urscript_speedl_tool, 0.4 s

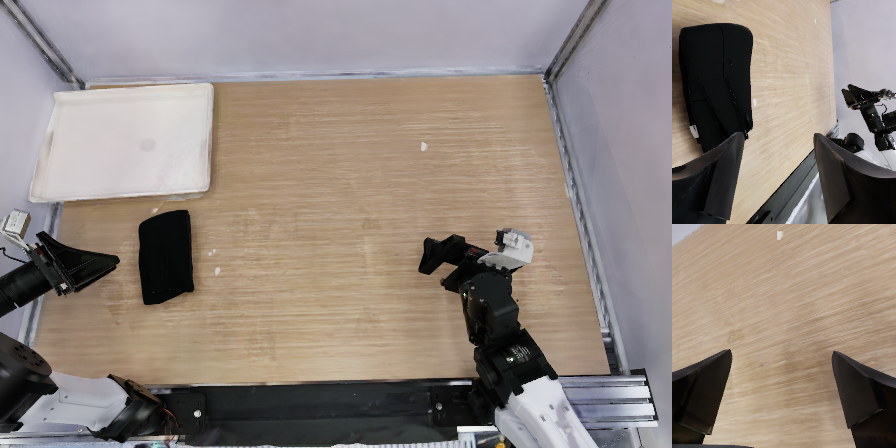R 204 799 271, 1 35 94, 90 40 -16, 93. L -415 770 243, 67 31 68, 50 -86 -9, 64. Camera 918, -1 93 38, 100 1 0

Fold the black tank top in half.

speedl(in_tool([0.000, 0.000, 0.000, 0.00, 0.00, 0.00]), a=5) # right
rq_move(1) # right
speedl(in_tool([0.000, -0.004, -0.001, 0.01, 0.00, -0.01]), a=5) # left
rq_move(77) # left
